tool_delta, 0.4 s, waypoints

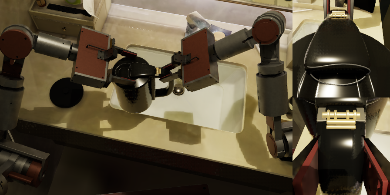R 55 728 438, -74 67 1, 2 0 100, 27. L -43 699 440, 90 44 -3, -2 -1 -100, 84. Camera 947, 0 90 45, 100 0 0

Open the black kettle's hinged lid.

R500500500500500501473 L501500499500500501461
